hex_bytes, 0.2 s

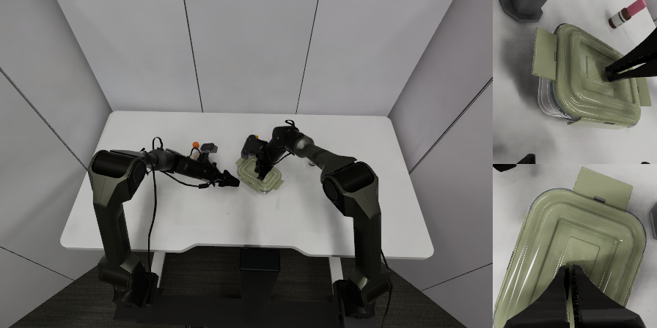R 41 837 541, -31 94 10, 30 -1 96, 0. L -54 843 501, 79 61 4, 53 -66 -53, 71. Camera 910, 0 83 56, 100 0 0

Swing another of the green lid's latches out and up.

7FF7FC800800800800FFF82C80F83B7AB8217F74B5
